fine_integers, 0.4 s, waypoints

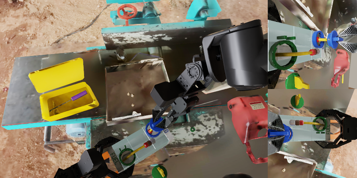R 326 -137 135, -1 43 -90, 100 3 1, 11. L 307 -24 32, 3 -87 -50, -100 -3 0, 86. Camera 173 34 757, 42 -23 -88, -48 -88 0
32632,-13727,13517,-19424,-20075,-4445,1101,30689,-2361,3206,16089,-15613,9352,8598

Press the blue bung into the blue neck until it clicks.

32581,-13705,13403,-19437,-20043,-4413,0,30689,-2364,3214,16087,-15626,9366,4550
